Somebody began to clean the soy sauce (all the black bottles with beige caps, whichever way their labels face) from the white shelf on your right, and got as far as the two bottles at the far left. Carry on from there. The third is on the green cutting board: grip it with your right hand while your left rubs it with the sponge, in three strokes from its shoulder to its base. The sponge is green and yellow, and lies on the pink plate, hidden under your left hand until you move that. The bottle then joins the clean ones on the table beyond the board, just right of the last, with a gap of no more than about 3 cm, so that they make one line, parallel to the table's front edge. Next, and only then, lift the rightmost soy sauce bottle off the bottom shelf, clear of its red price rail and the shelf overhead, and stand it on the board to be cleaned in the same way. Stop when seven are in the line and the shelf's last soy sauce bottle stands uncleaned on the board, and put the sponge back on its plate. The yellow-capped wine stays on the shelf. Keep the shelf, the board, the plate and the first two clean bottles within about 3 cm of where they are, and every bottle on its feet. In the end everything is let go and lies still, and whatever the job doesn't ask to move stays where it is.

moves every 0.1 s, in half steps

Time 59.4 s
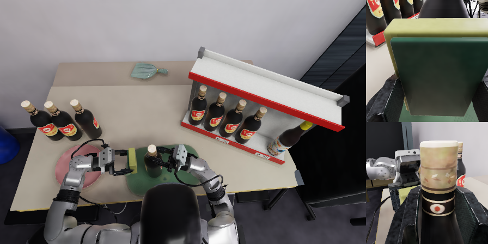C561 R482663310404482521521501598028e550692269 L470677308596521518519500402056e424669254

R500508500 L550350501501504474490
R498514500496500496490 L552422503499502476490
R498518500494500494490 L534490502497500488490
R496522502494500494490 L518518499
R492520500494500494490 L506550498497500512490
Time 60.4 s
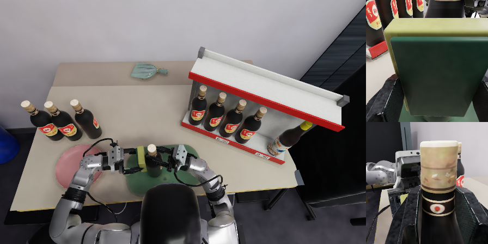C561 R481663310404482522522501597028e550692269 L477683309597516519519499402056e427673255

R496520498494498494490 L504616494500502496490
R496520498494498494490 L504612492
R498520498494498494490 L506594490
R498520498494498494490 L506578490
R500512496496498496490 L489540487500506504490
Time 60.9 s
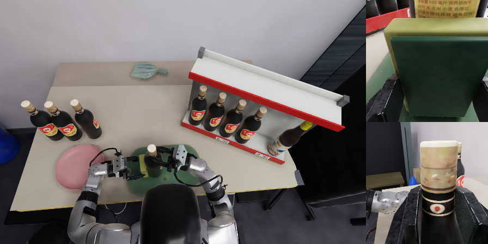C561 R481663310404481522522501597028e550692269 L476702309597514519520499402056e432681256

R500506496498496498490 L467512486500504504490
R500500494 L463424486498504510490
R500494494502498500490 L464344492497500512490
R500500496 L504290494500504498490
R500504496500498498490 L534282496501504480490
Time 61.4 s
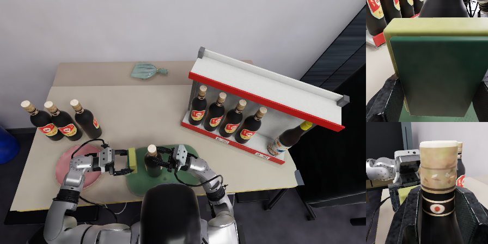C561 R482663310404482521522501598028e550692269 L470677308596520518519501402056e424668254

R498510498498498496490 L550350501499504474490
R498514500496500494490 L552422501499502478490
R496518500494500494490 L536488502499500488490
R494522500492500494490 L518518499
R492522500494500494490 L508550500497500512490
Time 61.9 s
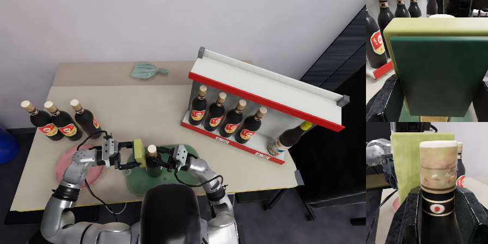C561 R482663310404482522522501598028e550692268 L477665309598510517518499402056e424665256

R490520499494498494490 L506574500497500524490
R492520498494498494490 L504592500497500520490
R494520498494498492490 L504608498495500512490
R496520498494498492490 L504618496494500500490
R496520498494498492490 L504618494498502496490
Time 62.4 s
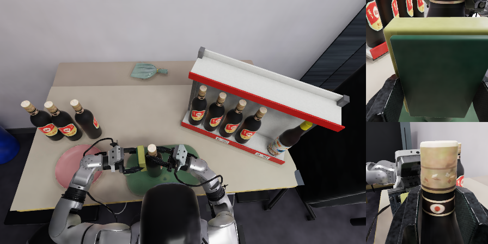C561 R482663310404481522523501597028e550692268 L477682310597515519519500402057e426672255

R496520498494498494490 L506618492
R496520498494498492490 L506616490498504500490
R496520496494498492490 L506594490
R498520496494498492490 L506578490
R498506494498496498490 L487542487498504504490
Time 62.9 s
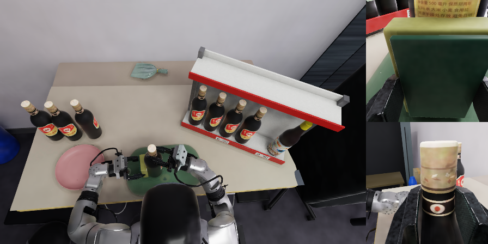C561 R481663310404482522522501597028e550692268 L477702309597514519519499402057e433682256

R500494492502496502490 L465514486500504506490
R500494494 L443492483499504510490
R500496494 L429484484497502512490
R500498496 L455486488498500508490e476470495
R498498496 L484494495e488482499
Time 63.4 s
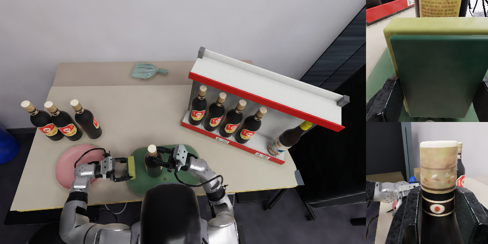C561 R482663310404482522522501598028e550692268 L465701307596522518518500402056e430678255

R498496496 L502500494
R498498496 L506502496
R498498496 L504500498
R498498496 L504502498
R500498496
R500498496
R498498496
R498498496
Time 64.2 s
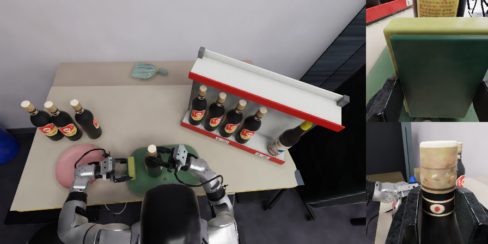C561 R482663310404482522522501598028e550692268 L466701306596521517518499402056e429677255

R498498496
R500498496
R500498496
R498498496
R498498496
R500498496500498500540 L472496507495496520490
R502498496500498500540 L441492513490490540490
R541502490498500498540 L423490516485486553490
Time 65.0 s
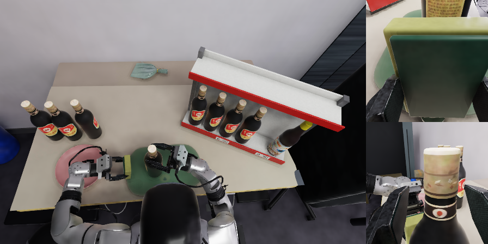C561 R483662309404480521521499598062e551692267 L459700308592535519521499402056e426672255

R579506486498500498528 L421492518483484553490
R600504499496516498513 L423494516485486553490
R603496515496532500505 L421498514485488555490
R603494531496546498500 L421502508485494557490
R604500543494556496500 L422504506485496557490
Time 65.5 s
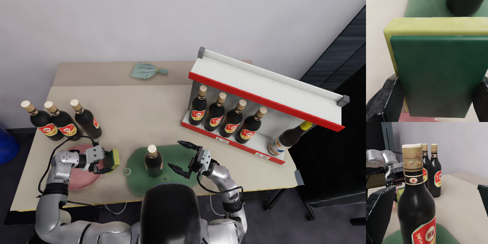C561 R504662312410481540541501591081e560691257 L444697312568570521528501404056e423660257

R606500547492558496500 L420508500485498559490
R608504547492558496500 L418510498485500559490
R608504547492556496500 L420512496485504559490
R608506545490554496500 L420512494485506561490e505472518
R610506542490552496500 L422514490485510561490e503474516
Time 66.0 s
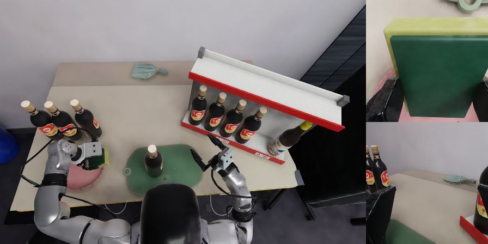C561 R527660322435484574575502566081e563690250 L429697313533593512522505403056e423654262

R612506540488552495500 L423516486485510561490
R616506540488554495500 L423518486485512559490
R616508538488556495500 L424512490487512559490
R616506534488556495500 L428516494487512555490
R619504530488558495500e518484503 L432522495487510551490
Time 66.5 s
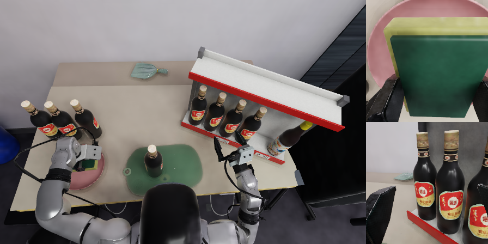C561 R551659330470489595595503530081e565689250 L416701311494600501510501400056e424653265

R621504528488562495500e518486509 L440542497492506538490
R619504526490564496500 L444558499497502526490
R621504524490574496500 L458562498499500514490e507516512
R627504524488586493500 L468554496499500510490e507514512
R583510514488558495500 L478532495
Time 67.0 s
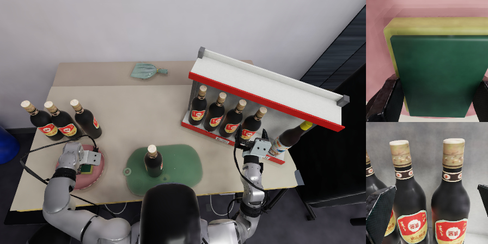C561 R575656335520491598598503480081e566687257 L408713311480598499505500400056e426656267

R542518504488528495500 L488514497
R518518499490510496500 L490502498
R512514499492506498500 L492500498
R510512499494504498500 L492500498
R508510498494504498500 L492500498
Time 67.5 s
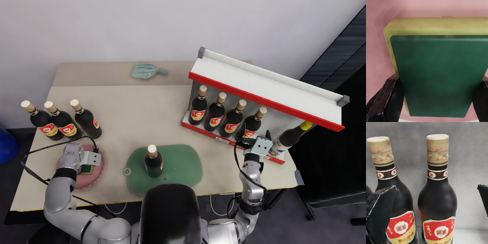C561 R578658335527494596596502473081e565687258 L408714311480598499505500400056e426657268

R508510498494504496500 L492500498
R508510498494504496500 L492500498
R508508500494504496500 L494500498
R508508500494504496500 L494500500
R508508498494502498500
R508508498494502498500
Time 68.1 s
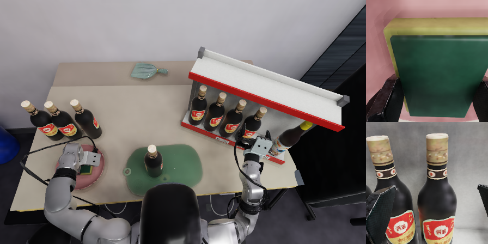C561 R578658335527494596596502473081e565687258 L407714311480598499506500400056e426657268

R508508498496502498500
R508508500496504496500
R506508500496502496500
R506510500494502496500
R508510500494504498500
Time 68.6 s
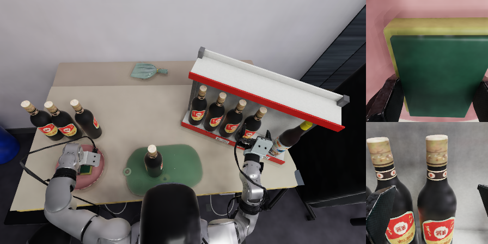C561 R578658335527493596596502473081e565687258 L407714311479598499506500400056e426657268

R508510500494504498500
R508510500494504498500
R506510500494502496500 L502496500500500500526
R506510500494502496500 L502494500500500500526
R508510498494502496500 L502460500500498498520
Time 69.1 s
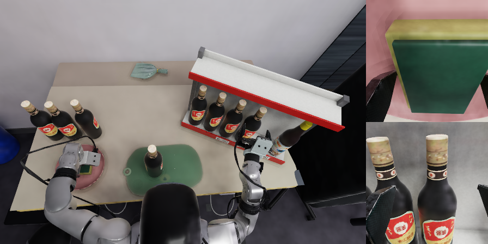C561 R578658336527493596596502473081e565687258 L407713311479598499506500400079e426656268

R508508498494504496500 L502428500502496498500
R508508498494504496500 L526428509509482486500
R508508498494504498500 L551448517513470475500
R508508498494502498500 L571466522516460467500
R508506500494502498500 L575468524518454465500
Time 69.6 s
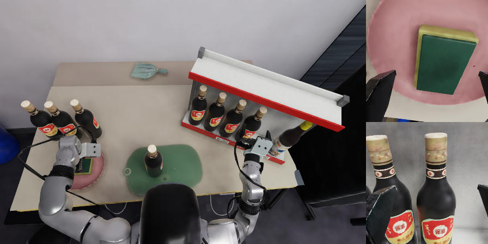C561 R579658335528494596596502472081e565687258 L414701314490599503524505403081e425652267

R506506500496502496500 L577470526520452463500
R506506500494502496500 L581472528520452461500
R506506500496502496500 L583472530520452461500e504488506
R506510500494502498500 L583470530522454463500e504488506
R506508500494502498500 L577474520518458461500
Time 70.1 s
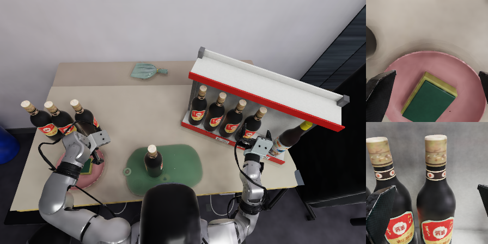C561 R579658335528493596596502472081e565687258 L430696320511598518555509417081e426650268

R506510500494502498500 L572476512516462459500
R506510500494502498500 L570466510520472457500
R506508498496504498500 L570462506522480457500
R506508498496504498500 L566456499526490455500
R506508500496502498500 L562450497530494453500
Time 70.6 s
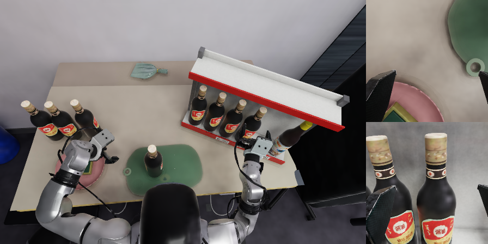C561 R578658335528494596596502472081e565687258 L444692320536586535573497432081e424653263

R506506500494502496500 L560442493534504454500
R506508500494502496500 L563434491538510452500
R506508500494502496500 L561428487542516452500
R506508500494502498500 L559424485544520452500
R506508500494502498500 L555422483548522452500
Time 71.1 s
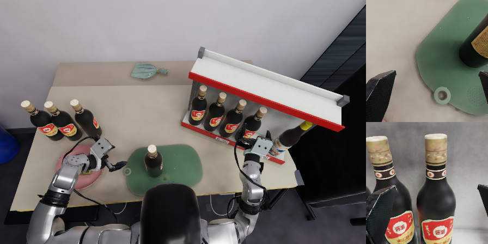C561 R578658335528494596596502472081e565687258 L455685315565559548566488426081e421658250

R506508500494502498500 L553424481548522452500
R506506500496502496500 L551428475546522452500
R506506500496502496500 L550432470544524454500
R506506498 L548438466540524456500
R506508498 L544446464538522458500
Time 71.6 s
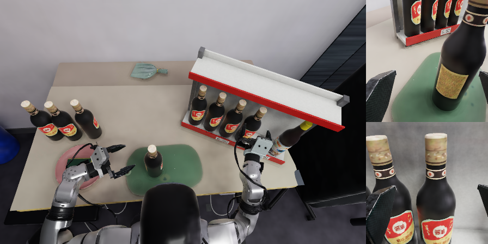C561 R579658335528494596596502472081e566687258 L466672310586515548550491414081e424671243

R506506498 L544450462538522458500
R506506500 L544452460538522456500
R506506500 L532472470523516473500
R506506498 L517488483510510491500
R504506498 L508496490502506500500
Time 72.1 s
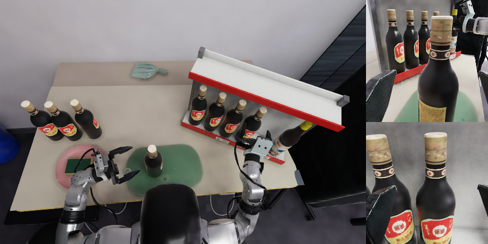C561 R579658335528494596596502472081e566687258 L472665305591486539539498408081e429680242

R504504498 L504498492
R504504498 L502500492
R506504500 L502500492
R506506500 L502500494
R506506500 L502500494
R504504498 L502500494
R504504498 L504500494
R504504498 L504500492
R504506500 L504498494
R504506500 L502498494
R506504498 L502498494
R506504498 L502498496
R506504498 L530492504
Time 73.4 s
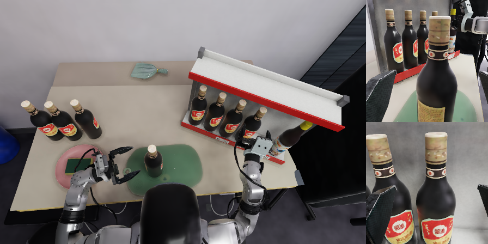C561 R579658335527494596596501473081e566687258 L472665305591487539539499408081e429680242

R506504498 L557486513
R506504498 L573488518
R506504498 L573496520
R504506500 L559504515
R504504500 L548506510
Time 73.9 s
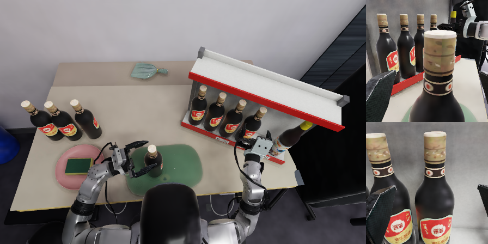C561 R579658335528495596596501472081e566687258 L486662310592486538538500408081e431682251

R502504500 L528506503
L514504499
L506502496
L506498496
L506498496
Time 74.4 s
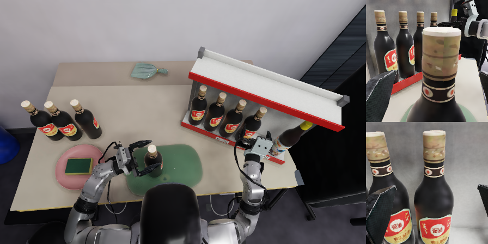C561 R579659335528495596596500472081e566687258 L488663310592487538538499408081e432682252

L504498494
L504498494
L504498494
L504498496
L504498496
L504498496
L504498496
L504500496
L502498496500502498460
L502498496500500500460
L502500498500500500460
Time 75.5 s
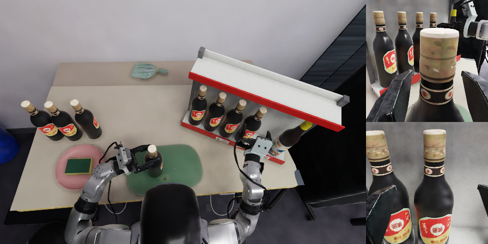C561 R579659335528495596596500472081e566687258 L489663310592487538538499407041e432682252

L500500498500500500460
L500500498500500500465
L500500498500500500473
L500500498500500500473
L500500498500502500473
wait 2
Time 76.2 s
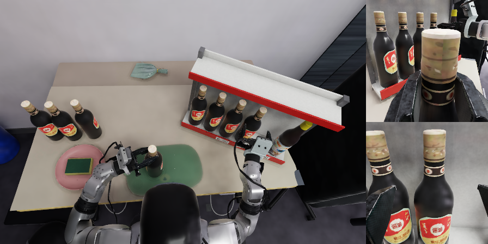C561 R579659335528495596596500472081e566687258 L489663310592487538538499408027e432682252

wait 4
L500478496506500496490
L502456494514502491490
L494438500514502491490
L488420505514502491490
L456426530514480491490
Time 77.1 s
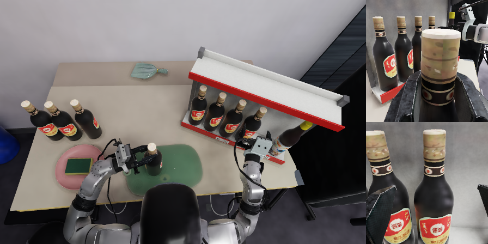C561 R579659335528495596596500472081e566687258 L488658311592487537537500407027e431680254

L433446553512458491490
L414462570512444491490
L412460572516444493490
L410458574518442495490
L408456573518440495490
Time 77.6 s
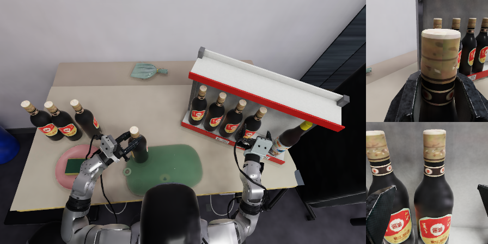C561 R579659335528495596596500472081e566687258 L471658326571488569570499428027e430680254

L410452572520442495490
L410448570520442495490
L408448569520442495490
L411448568520442497490
L412452568520442497490
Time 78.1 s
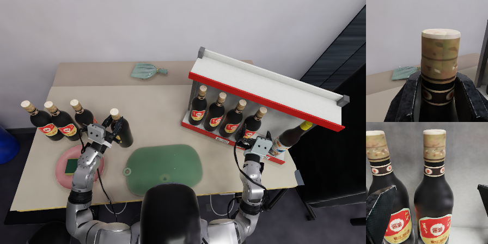C561 R579659335528495596596500472081e566687258 L452657343535486593593499464027e432680259

L413450566520442499490
L415450562520444499490
L417448558520446501490
L444466537520464501490
L469486520520478503490
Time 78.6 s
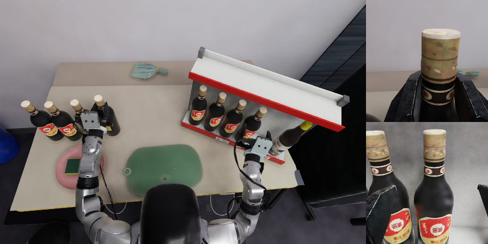C561 R579659335528495596596500472081e566687258 L435660356499487599600498501027e437680268

L490490505518490505490
L500484500518496505490
L502476496516500505490
L504484498510500502490
L504496498504500502490
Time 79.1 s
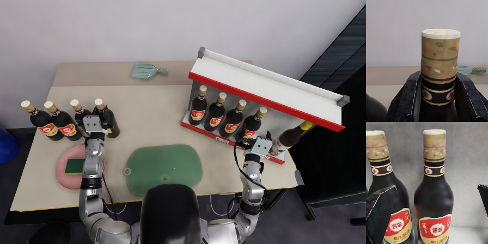C561 R579659335528495596596500472081e566687258 L434665356496487599600499503027e438682267

L504508500498500502490
L504506500
L504504500
L504504500
L504504500
L504504500
L504504500
L504504500
L504504500
L504504500
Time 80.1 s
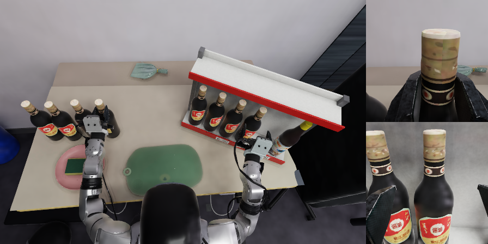C561 R579659335528495596596500472081e566687258 L434665356496487599600499504027e438682267

L504504500
L502504500
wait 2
L500502500500500500540
L500502498500500500540
L500498460500500500540
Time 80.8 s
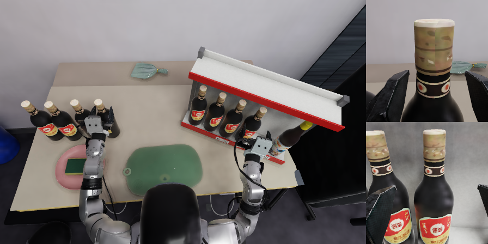C561 R579659335528495596596500472081e566687258 L435668355497490599600501503062e438682265

L500490422502500500527
L496488418494510500513
L493486436488518503505
L484502455474526507500
L482518465466530506500
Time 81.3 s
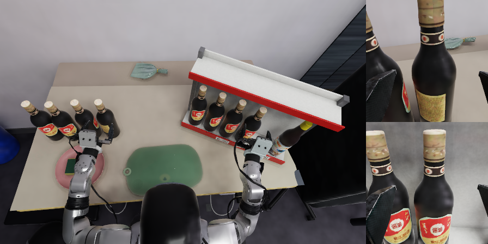C561 R579659335528495596596500472081e566687258 L434673341509508599599506490081e430680252

L480524469460532506500
L476530469458532506500
L474530469457530510500
L473532471459530512500
L477530471461530514500
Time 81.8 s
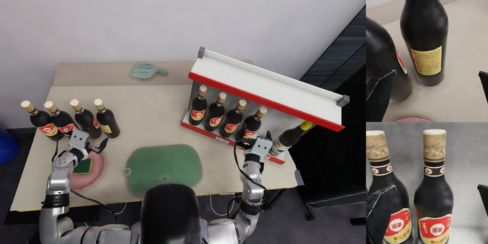C561 R579659335528495596596500472081e566687258 L430682333532543584592506462081e423666252

L473530473463528520500
L471530473465528524500
L471530473465530528500
L469530470466530532500
L470528468468530534500
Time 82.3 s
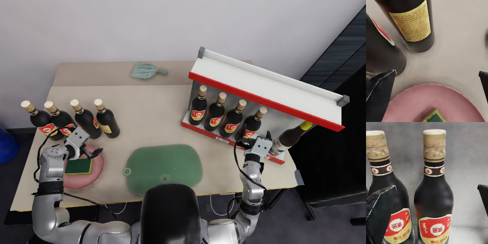C561 R579659335528495596596500472081e566687258 L427689327539571559578509438081e422657258

L468528468470530537500
L467524470472532539500
L467522472474532543500
L469522472474532543500
L473520475476534543500
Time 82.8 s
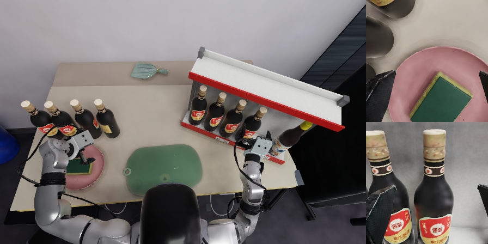C561 R579659335528495596596500472081e566687258 L422694320526591531556512418081e424655263

L475518475478536543500
L475516477478536543500
L477516477478536543500
L475514479478536543500
L477514479478538543500
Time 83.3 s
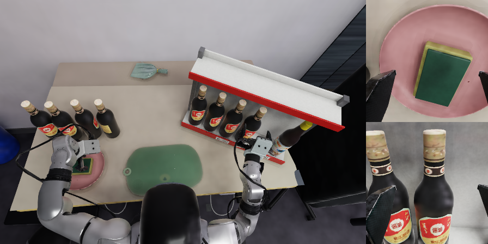C561 R579659335528495596596500472081e566687258 L417699314500600508528507404081e425654265

L477510481480538543500e502484506
L477510483480538543500e502484504
L483508487487524527500
L488504495495510512500
L494494506
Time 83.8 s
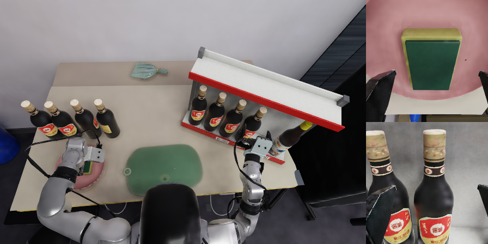C561 R579659335528495596596500472081e566687258 L415702310479598497507498400081e425652266

L496490508
L496490508
L496490508
L494490508
L494492508
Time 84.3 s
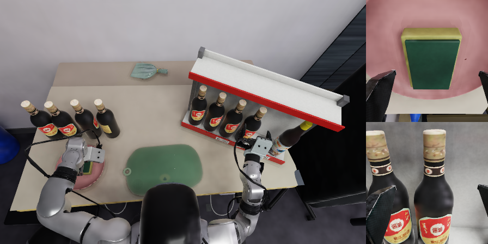C561 R579659335528495596596500472081e566687258 L415702310479598497507498400081e425652266

L496492508
L498492508
L498492508
L498492508
L498492508
L498492508
L498492508
L498494508
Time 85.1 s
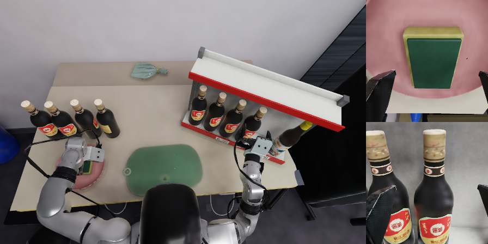C561 R579659335528495596596500472081e566687258 L414701310479598498507499400081e425652266

L498496506
hold
hold
hold
R509498526 L482520501
R517494555 L462540498
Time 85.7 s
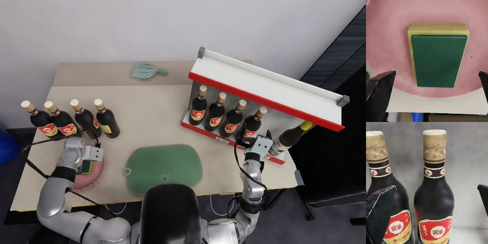C561 R580658338528495596596500472081e566686259 L412703311479598500507501400081e425652266

R523496569 L460556494
R523502569 L466558492
R519504555 L482552493
R514502543 L490544492
R507500522 L496528492
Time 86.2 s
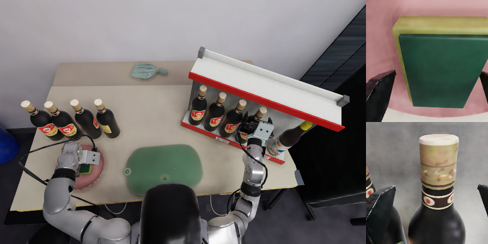C561 R584659350528496596596501472081e566682268 L407713311480598500507502400081e426657267

R503496510 L498514494
R500492504 L498508494
R500488502 L500508494
R498488502 L500508494
R498488502 L500506494
R498488502 L500506494
R498488502 L500506494
R498488500 L500506494
R498488500 L502506494
R498488502 L502506494
R498490502 L500506494
R498490500 L500506494
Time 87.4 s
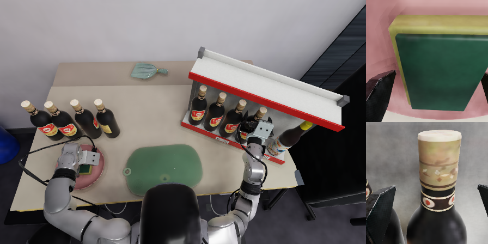C561 R584660351528497596596500472081e566682269 L407713311479598500507502400081e426657267

R498488500502500498460 L500506494496500500460
R498490500502500500460 L502506494496500500460
R498490500502500500460 L502506494496500500460
R498488502504500500460 L502506494496500502460
R498488502502500500465 L502506494496500502460
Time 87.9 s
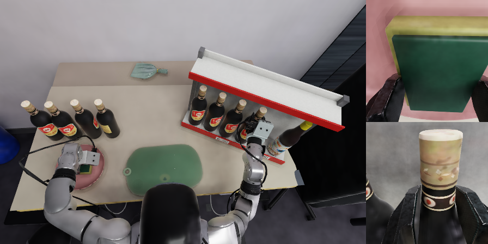C561 R584660351528497596596500472031e566682269 L407713311479598500508502400056e426657267

R498488502502500500470 L500506494496500500460
R498488500502500498470 L500504496
R498488500504500498471 L502504496
R498488500 L502504496
R498490500 L502506494
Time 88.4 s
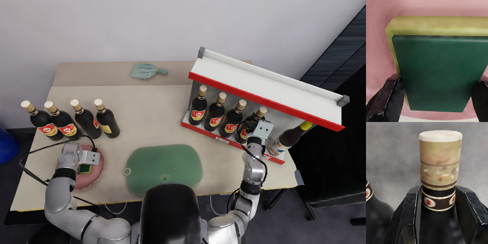C561 R584660351529497596596500471030e566681269 L407713311479598500507501400056e426657268

R498490500 L508470496
R498490500 L514434497498500498490
R498490500 L544432506503488488490
R498490500 L571450514507478476490
R498450498514500497490 L599472523510468466490
